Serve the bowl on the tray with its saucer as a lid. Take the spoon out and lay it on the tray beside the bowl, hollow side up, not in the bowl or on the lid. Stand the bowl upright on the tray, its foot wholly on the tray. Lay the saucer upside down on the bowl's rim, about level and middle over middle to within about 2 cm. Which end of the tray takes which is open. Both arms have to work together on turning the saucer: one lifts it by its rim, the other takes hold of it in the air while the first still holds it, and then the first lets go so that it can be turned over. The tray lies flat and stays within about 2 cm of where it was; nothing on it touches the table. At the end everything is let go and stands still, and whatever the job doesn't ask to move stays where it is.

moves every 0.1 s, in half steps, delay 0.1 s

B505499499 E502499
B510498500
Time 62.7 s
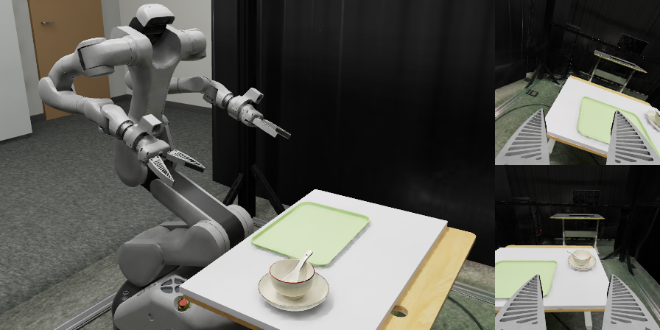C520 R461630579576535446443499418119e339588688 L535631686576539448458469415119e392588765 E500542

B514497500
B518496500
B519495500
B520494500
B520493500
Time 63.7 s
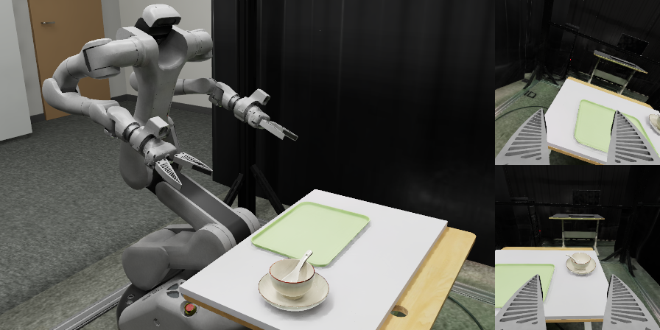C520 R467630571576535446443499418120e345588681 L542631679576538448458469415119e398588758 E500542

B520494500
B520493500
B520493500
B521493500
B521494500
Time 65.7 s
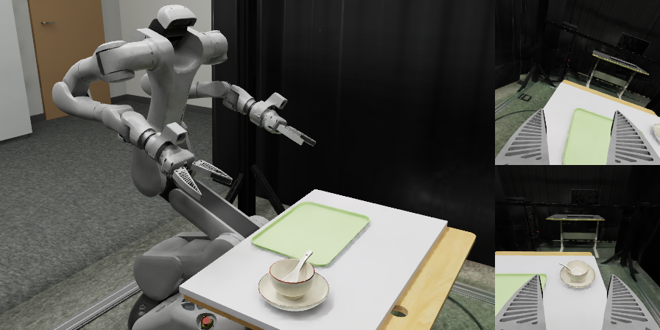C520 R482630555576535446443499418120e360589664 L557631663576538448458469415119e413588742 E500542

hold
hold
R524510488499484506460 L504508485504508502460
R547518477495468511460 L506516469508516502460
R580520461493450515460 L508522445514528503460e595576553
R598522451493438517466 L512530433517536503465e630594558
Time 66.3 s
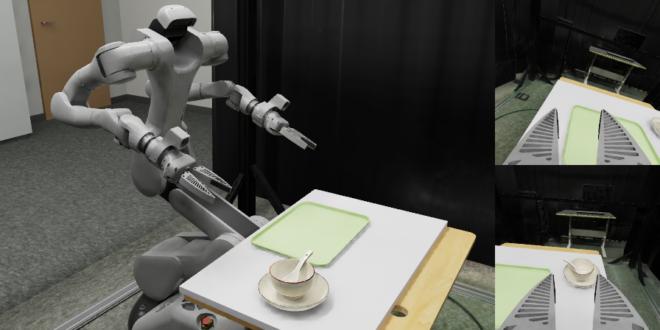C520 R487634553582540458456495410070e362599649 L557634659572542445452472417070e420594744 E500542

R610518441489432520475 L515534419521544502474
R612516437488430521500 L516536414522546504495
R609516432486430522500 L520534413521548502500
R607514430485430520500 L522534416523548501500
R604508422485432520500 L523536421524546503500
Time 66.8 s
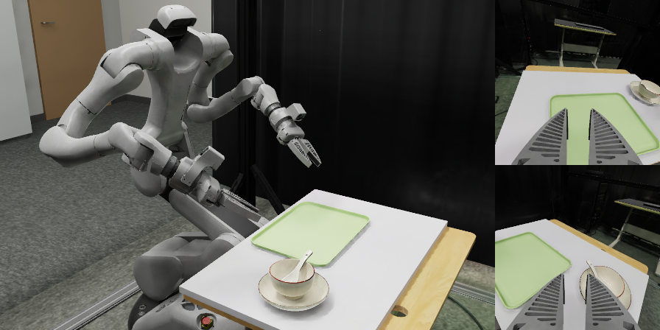C520 R510645544583555509518489402040e377615587 L559644639545556430425482437039e461614751 E500542

R604500411484432519500 L523534421524546503500
R603500421484448511500e684432372 L528532432523542501500e700450493
R608512435484456509500e689448415 L531530439522538500500e682430488
R589506453488474504500e636464450 L537522459518528497500
R572492474491490497500e579476474 L533508467512520496500
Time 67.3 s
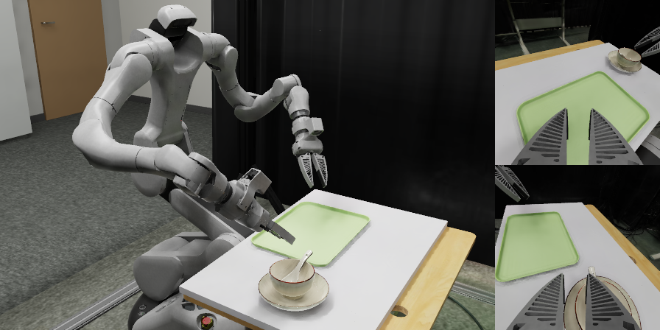C520 R529657536563568539560490421040e408604556 L560655620516570430407487466039e507610749 E500542

R540484487494498495500 L522498482506510498500
R515492494 L515492494e522480500
R507496495 L504496499e506488505
R503496498 L504500502
R503496498
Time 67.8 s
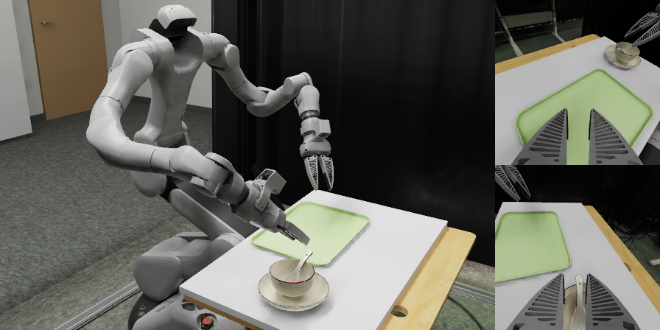C520 R536656534563568539562487423040e417602553 L563656617511573432405489472039e519603746 E500542

R503498498
R502498496
hold
hold
hold
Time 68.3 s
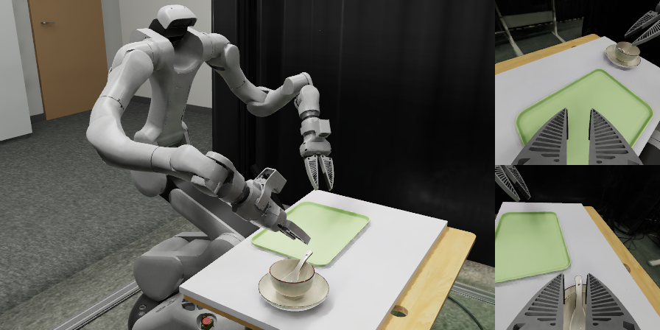C520 R536656534563568539562486423040e417602553 L563656617511573432405489472039e519603746 E500542

hold
R510520498500502500500
R521538495500504500500
R527548503
R530552508502502499500
R523538508e514502503
R516522509e504494495
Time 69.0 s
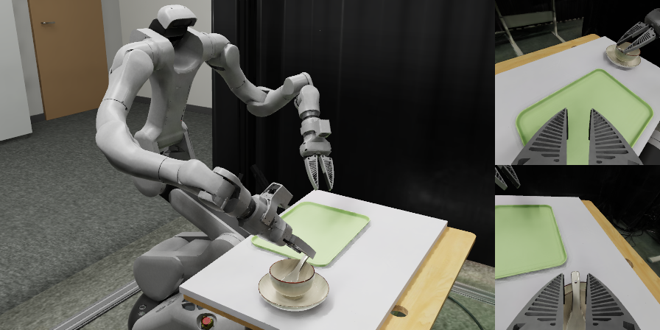C520 R540667534563568537561487422040e421604555 L563656617511573432405489472039e519603746 E500542

R509498496499502498468
R506494498502502499468
R502496503502500499487
R499498503502500499493
R501498504502500499493
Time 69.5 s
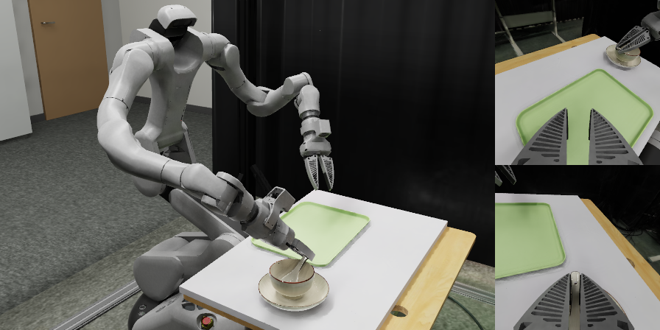C520 R542668533564568536560486421016e422603554 L563656617512573432405489472039e519603746 E500542

R501498504502500499493
R501480504
R501460502
R499434498
R498416497
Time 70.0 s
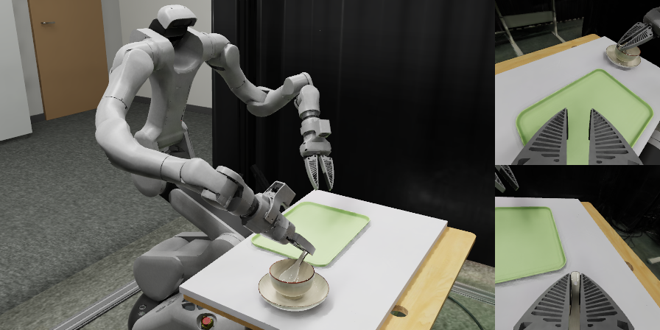C520 R542663534564567537560486421016e420602553 L563656617512573432405489472039e519603746 E500542

R499422496
R501440494
R501466497e496476483
R502484496e496482488
R500494493
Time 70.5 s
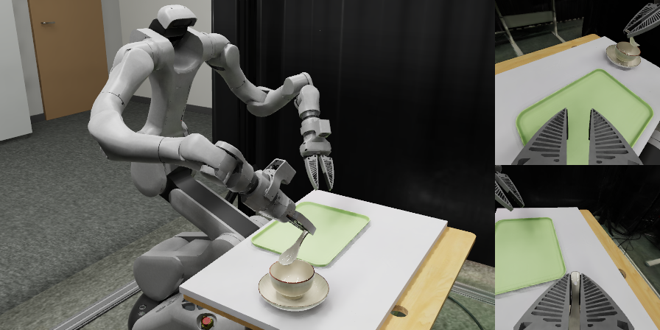C520 R542650535564567537560487421016e418597550 L563656617512573432405489472039e519603746 E500542

R502494496
hold
R503498501
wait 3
R505504521496502505490
R509508540492504510490
R512518574485508517490
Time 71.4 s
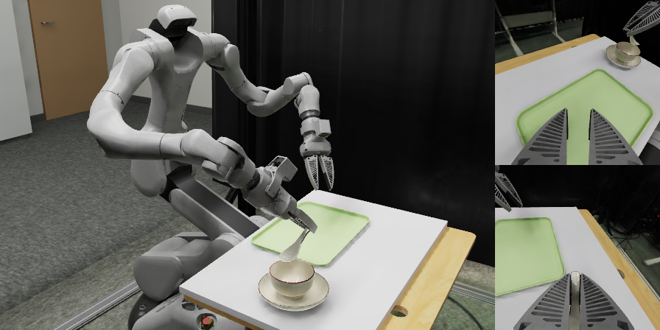C520 R543649537563569535559486421015e418596549 L563656617512573432405489472039e519603746 E500542

R517528598480512524490 Le509480513
R522536616480510524490 Le510474515
R534536615480510521490 L505504504
R542542612484510516490
R549544612486508512490
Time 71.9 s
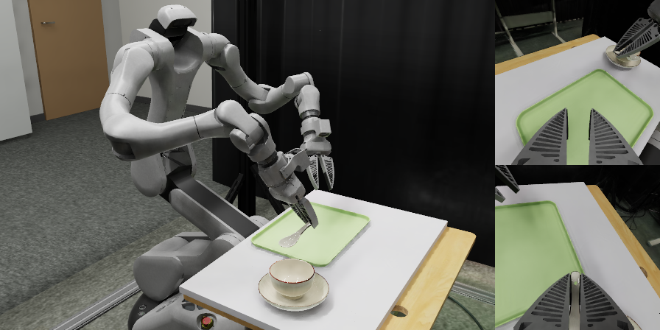C520 R548659562551584518555484418015e427600553 L563655617512573432404489472039e520600748 E500542

R546552612488506511490 Le513468515
R548552611488506511490 Le515462519
R537558584488508511490 L508500504
R526560562491508511490e576460511
R520552518489508508490e552470505
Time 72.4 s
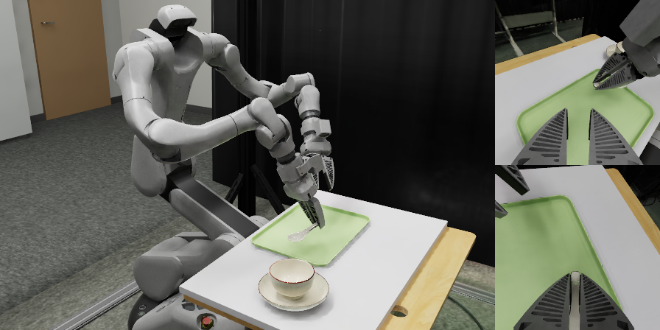C520 R557675587542590508553482417015e447605565 L564656617512573432404490472039e522596750 E500542

R514542500491506504490e531488510 Le513462515
R510522498 Le516458516
R504516499 L509500506
R501512502500500500518
R498506501500500500518
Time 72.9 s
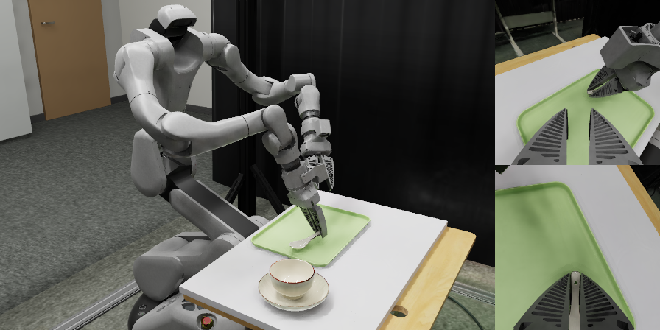C520 R559682588540591502551480416016e453602566 L564656617512573432404490472039e523592751 E500542

R498504501500500500515
R497504499
R497504499
R497504499
hold
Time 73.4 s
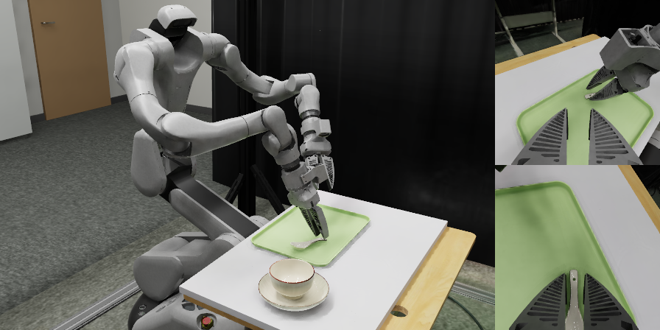C520 R559683589540592502551480416031e453602566 L564655617512573432405490472039e524591751 E500542

hold
hold
R499480498502500499500
R499460498502502496500
R488432496506504491500 L495500472e520494484
R478416493509504489500e466468448 L487498443500498500500e531506461
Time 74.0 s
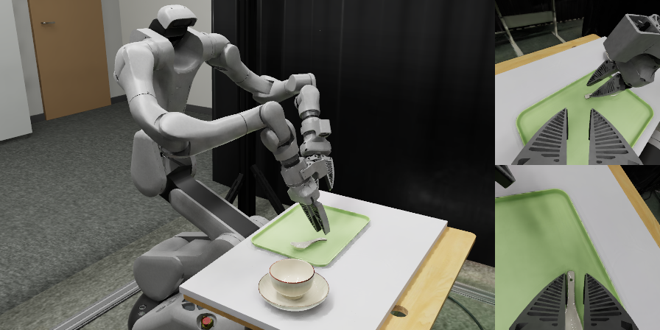C520 R559677589543590503550479416031e449601564 L562656616511573433405489472039e524592749 E500542

R450434452510506483500 L491484406498494497500
R435450414511508478500 L483482380498494497500
R407488401512510479491 L472478361497496499500e535560368
R398502403515510480491 L471474357497496499500e532542361
R396508402515510480500 L478474359498494497500
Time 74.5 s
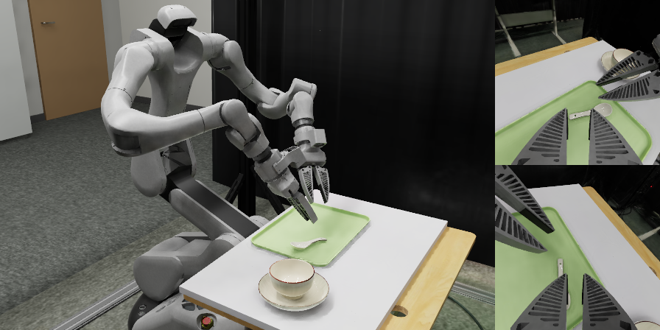C520 R546663574559580509541480411024e421595550 L556657592514574434406489468039e532602728 E500542

R393510399514510481500 L472476358
R397512401509504482500 L464484360497498499500e514500373
R400512401505500482500 L473488366e516482382
R411514396487488485500 L478488369496496501500
R393544406478476489500e423502546 L479492371
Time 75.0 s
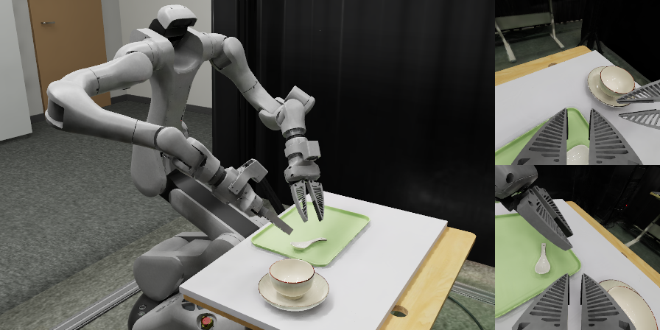C520 R529658550575565511534477409022e384579549 L548656559516574434407489465039e535605696 E500542

R389568407454456493500e442518543 L474500375
R387580403433440495500e460534537 L473500377e497452395
R399588421426436503500e483548529 L479496400e497454415
R435562431427438500500 L492490422
R466534431432444496500 L497492458
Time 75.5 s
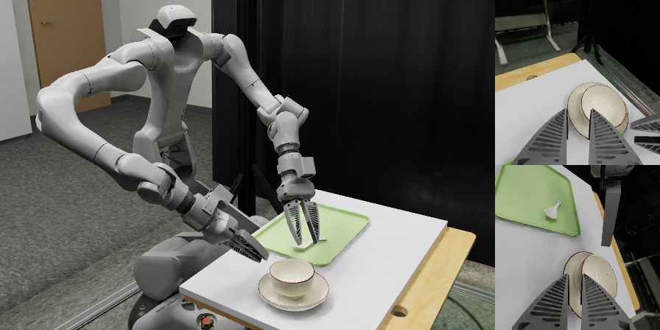C520 R510670528574567511562440449022e377584556 L541659532517573434407489464039e533598673 E500542

R482514429437448493500e532548504 L500492483
R493504444451460493500e531546505 L505494494
R495506462467472494500 L505494497
R503498481482486495500 L503496498
R506494491495496496500 L503496498
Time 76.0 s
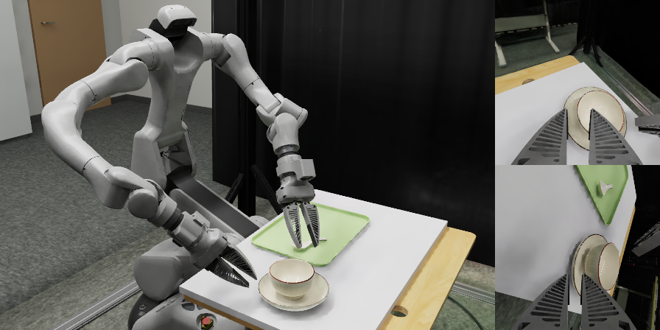C520 R504676514572569507569427505022e382593557 L541659529517573434407489464039e533596669 E500542

R504496499 L500496497
L500496497
hold
hold
hold
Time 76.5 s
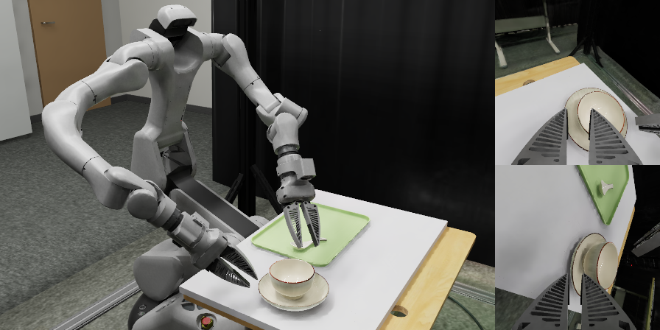C520 R504675513573568507568427507022e382593557 L541658528517573433407489464039e532595669 E500542

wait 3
L502512489
L506524477
L508542470
L510548466
L511550473
L508546480
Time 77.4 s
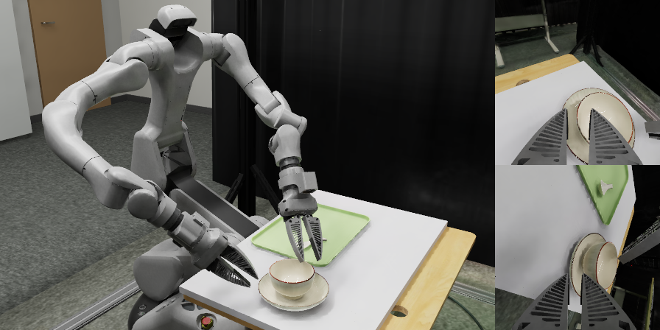C520 R504675513573568507568427507022e382593557 L542666522517572433407489465039e531593664 E500542

L505534489
L503522493
L502510496500500500461
L502506499502500499461
L503502500502500499481
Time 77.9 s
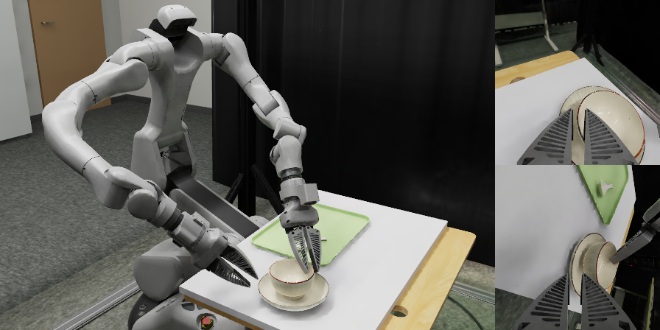C520 R504675513573568507568427507022e382593557 L543672520517572433407489465012e529591660 E500542

hold
L502504503
L502506503
L501490502
L501474502
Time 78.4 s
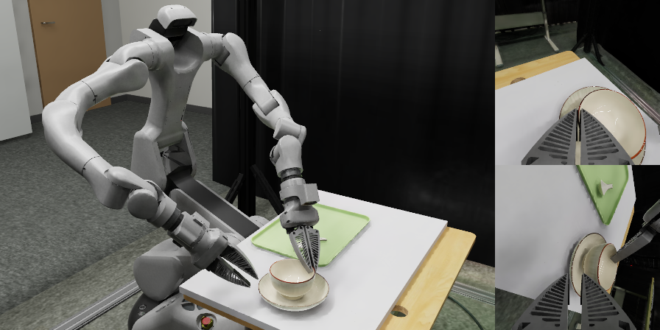C520 R504675513573568507568427507022e382593557 L543672520517573434407490465004e529591660 E500542

L497448500
L497438500
L496444498
L496456498e500502500
L494478499e497506502
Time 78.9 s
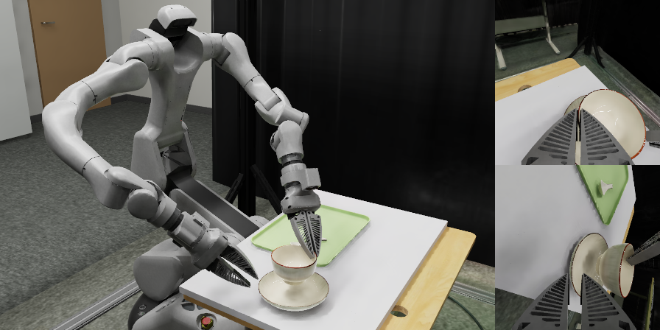C520 R504675513573568507568427507022e382593557 L544661520518573434407490464004e531589661 E500542

L492496499
L493502500
L496500501
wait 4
L507500527
L515502553
L531506593
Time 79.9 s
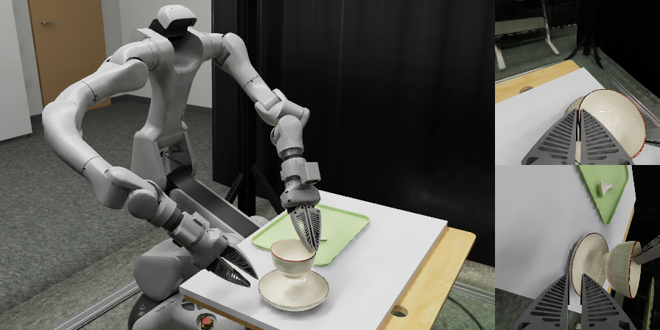C520 R504675513573568507568427507022e382593557 L544658523517573433407490465004e532592665 E500542

Re505520511 L537508620
Re506524513 L543512638
R495510503 L542516641
R494504499 L541516642
R496502498 L538516642
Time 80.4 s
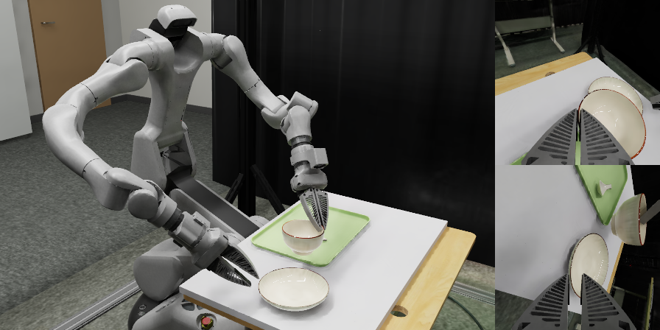C520 R505675513573568507567426507022e383596558 L553658552517572433407490465004e537601692 E500542

R509514499 L531518642
R522524500e531540513 L527520644e505470640
R533528502e540542511 L520522644e499456642
R540526501 L527516644
R532520500 L515522643
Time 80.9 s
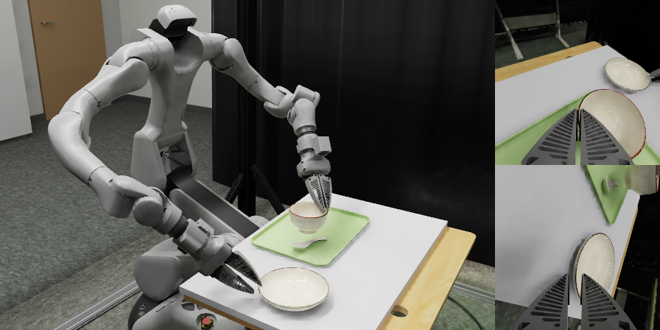C520 R507682514572569507568427507022e387601560 L561660586517572433407490465004e537596725 E500542

R528506498 L504528646
R516500499502500499479 L498532648
R509498499500500500479 L496536649506500501497
R503496498500500500495 L492544639507500503497e440418586
R506496498 L486550627505500504497e433454569
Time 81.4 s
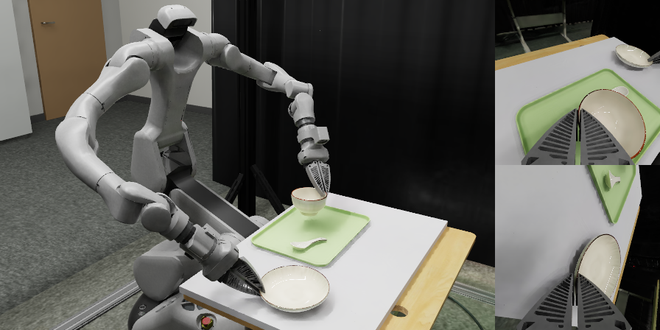C520 R511684514572569507568427507005e392604560 L565661620519572433407491464004e527577755 E500542

R505496497 L474570582505500507497
R504494499 L471582539506500508497
R503496498 L496542508e488538501
R503496498 L512512496e484538501
R502476499 L505504497497500500523
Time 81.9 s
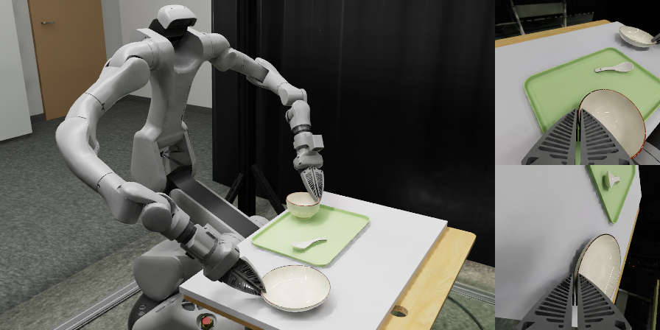C520 R511684514573568508568427507005e392604560 L562673633517574435407490464004e519575762 E500542

R500454497 L504502499499500498523
R504430509 L506502501500500500518
R507420517 L507498500
R524434549 L505478504e489506508
R536458573 L501458509e481500515
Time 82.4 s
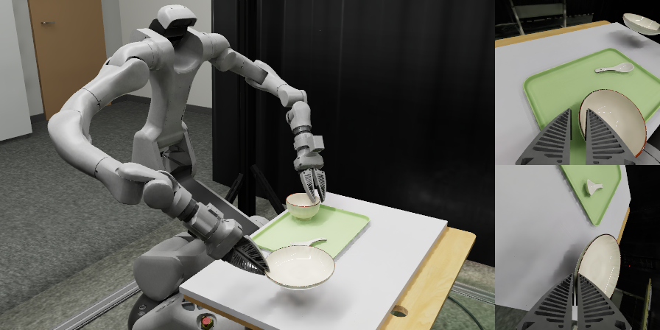C520 R514668516573568507567427507005e388599558 L563673633517573434407489464025e518577763 E500542

R546468590 L492434513501502497500
R550468589502498499496 L486418515501504494500
R553466590e512526514 L498438497507518471515
R554466589e519530513 L513464476509532450515
R559462588502498499496 L525466458509540440508e522476490
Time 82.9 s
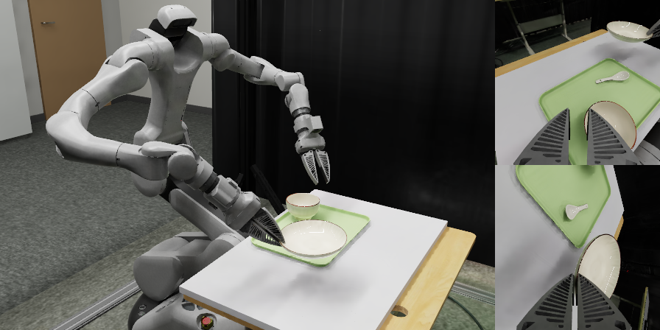C520 R526660538572568508568427508005e386601560 L566656634524571434404506472035e515572766 E500542

R559460585 L522468455508540438500e522482487
R562454581 L529460451507538437500
R561454584 L526466453508540438500
R554458574499498498496 L528470449512540436500e540472467
R549460563 L528476446514538436500e544486462
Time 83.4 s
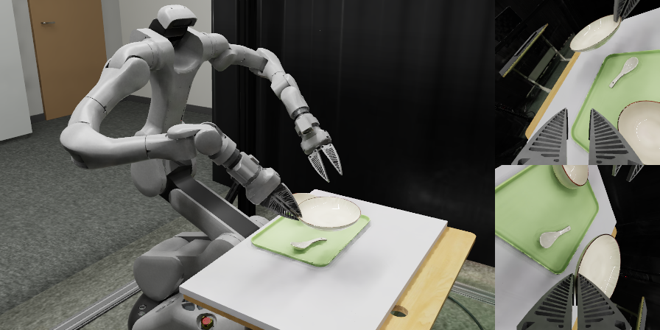C520 R538652559572569510569428509005e395608563 L573649624538560429419559506039e522565762 E500542

R532472532 L540458431512534433500
R517484510 L547444421510534430500
R503500498 L554438409512534426500e524582464
L549452405516532428500e519594457
L534470398520532430500e523592442
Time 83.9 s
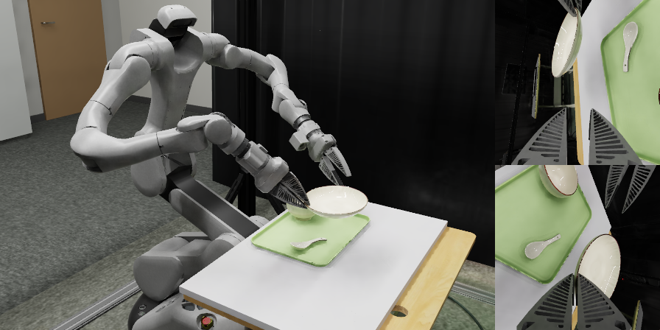C520 R544647566572568510568427509005e400611563 L579646609545547424468588535039e530573752 E500542

L531474393521532429500e527580430
L531476393520530430500
L530480399519528433500
L525484420517522447500
L520486437511518460500
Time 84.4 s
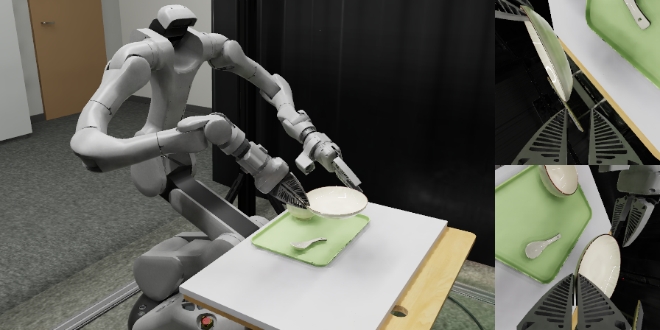C520 R543648565572569510568427509005e400611563 L585643586549533419532579552039e536590738 E500542

L513492466507510478500
L506496488503502493500
hold
hold
hold
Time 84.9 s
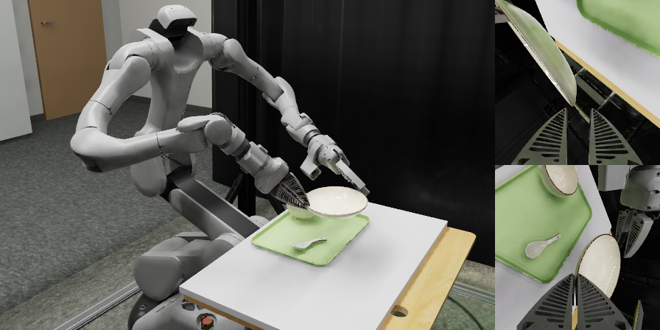C520 R543648565572569510568427509005e400611563 L587642580548530418545572553039e538592732 E500542

hold
L492502489505500494500
L484504477508500487500
L475510471506502491500
L473520475
L483522485
L490518492
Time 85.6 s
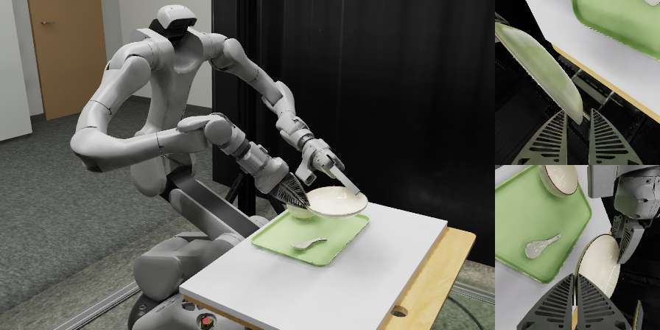C520 R543648565572569510568427509005e400611563 L583644575550531419550566556039e538595728 E500542

L499508498499498498461
L502504499499498498461
L503502501500498500481
L501502502500500500490
L501502502500500500490
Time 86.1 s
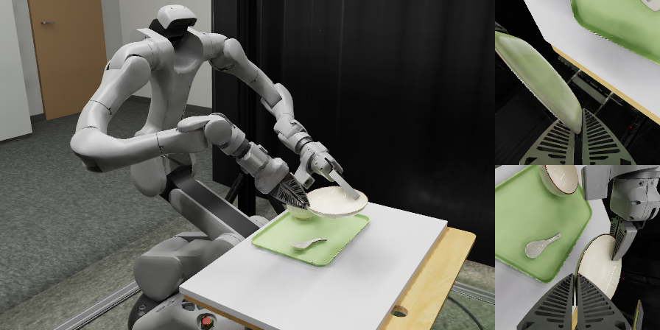C520 R544648565572569510568427509005e400611563 L582646575550530419550566556010e537597727 E500542

L501502502500500500491
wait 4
R501498502502500499524
R500500500502500499524
R498500501500500500518
R497502499 L502496499
R499502498
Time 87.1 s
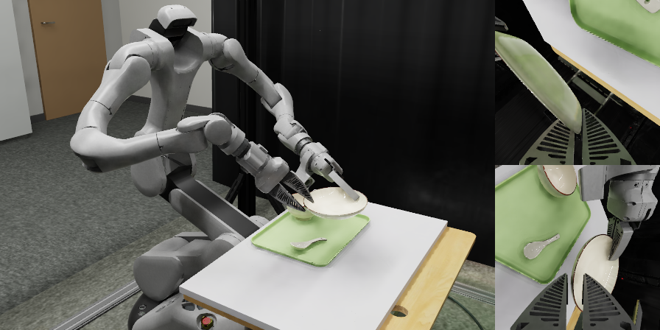C520 R544647566573568510567427509027e400611563 L582647575550530419550566556010e537597727 E500542

R499502496
R498502497
hold
hold
R489490498
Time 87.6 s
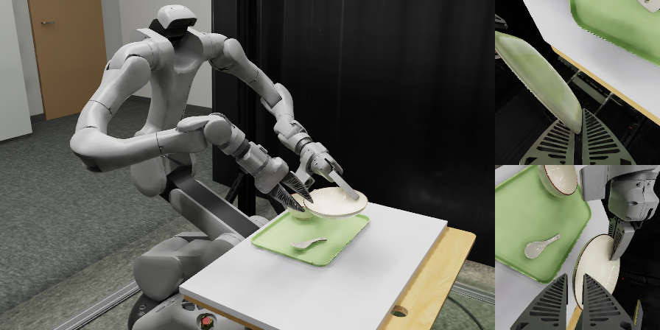C520 R544648565572568510568427509027e399610563 L582646575550530419550566556010e537597727 E500542

R478478496
R452466494 L489500508490498517491
R432458486 L478500518480496531491
R418474474 L464504532469494546491
R413490466 L457510540463492555491
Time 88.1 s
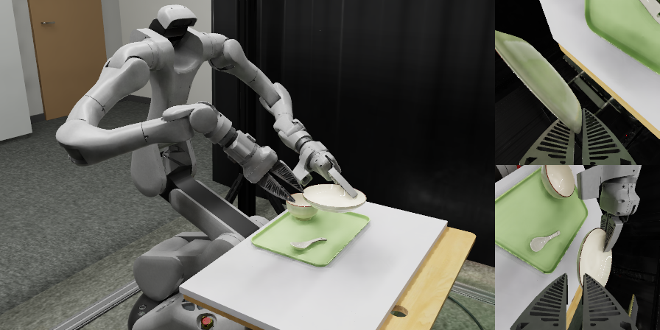C520 R534637560574567509566426509027e392605561 L579645577547529417538578549010e535597731 E500542

R428502474 L454512546461490559491
R446514486 L452514546462492561491
R473510497 L452516546462492561491
R488510504 L448516544462492561491e451508551
R499504506 L442518543462494561491e448510548
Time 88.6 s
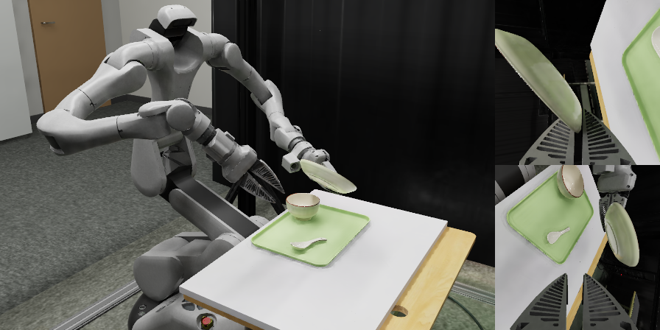C520 R522635554573568509568427509027e381600563 L571644587541520411487598516010e527597743 E500542

R501500504 L436520542460496562491
L440522544463496562491
L445520543464498564491
L446520542464500564491
L449520543464500564491
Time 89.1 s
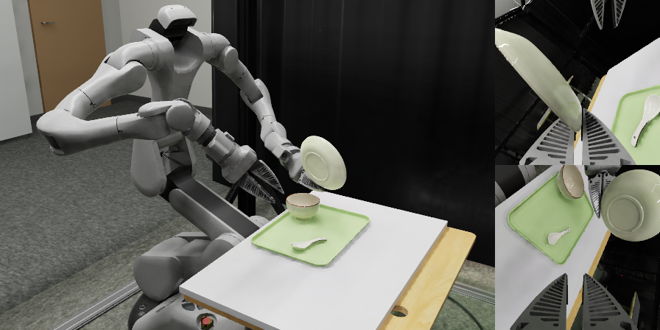C520 R522636555572568509568427509027e381600563 L558646597537510408437576483010e516598752 E500542

L450520544465502566491
L452520543465504566491e459522511
L451522541464506564491e459528504
L451522541465508566491
L454522542467510564491
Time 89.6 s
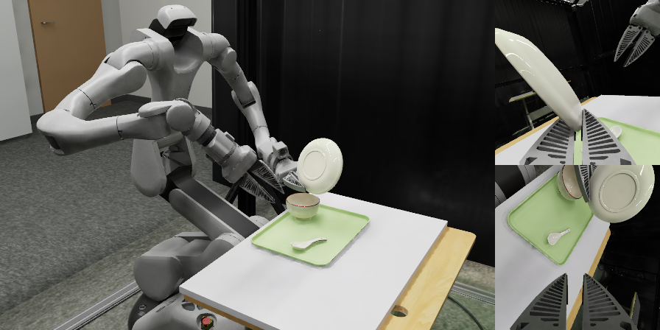C520 R522636555572568510568427509027e381600563 L547651607530501405407520470010e508603755 E500542

L458518541466510563491
L458520541466508563491
L460516540466508560491
L457518540466510560491
L457518540467510562491e458526495
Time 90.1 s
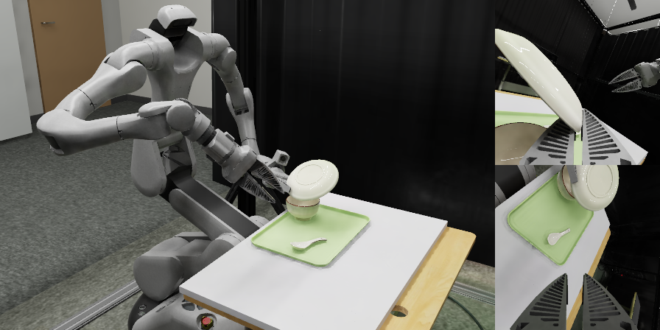C520 R522636555572568510568427509027e381600563 L537656618525489404411457482010e503609752 E500542

L461518532473508553491e458520500
L461522527478508545491
L476514514488504525491
L488508504498502508491
L494502499
